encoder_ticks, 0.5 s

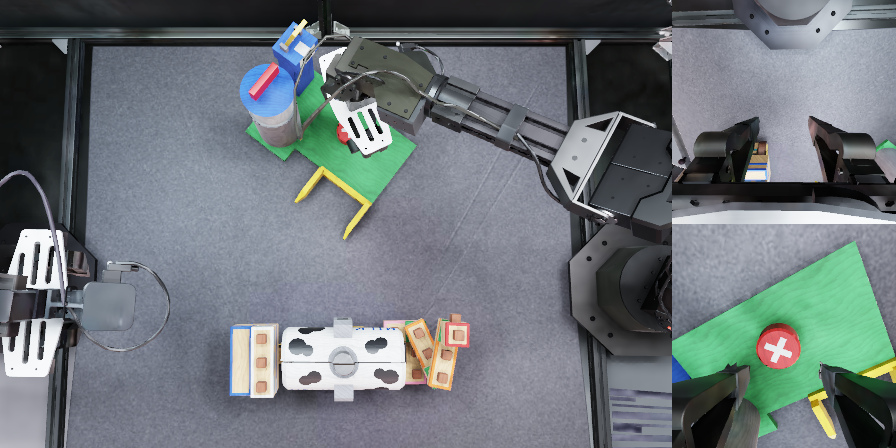R joints -30 32 -20 1 75 125, 252 -31 67, 0 0 -100, -91 -42 0, 52. L joints -6 -37 37 -1 89 -4, -13 308 199, -2 -2 -100, 100 -2 -2, 53. Camera 2 -9 844, 12 0 -99, 0 -100 0
1711,2407,1825,2056,2902,3470,52,1984,1624,2467,2041,3063,2006,53

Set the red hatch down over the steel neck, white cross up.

1713,2415,1836,2057,2885,3468,54,1985,1639,2468,2047,3060,2005,54
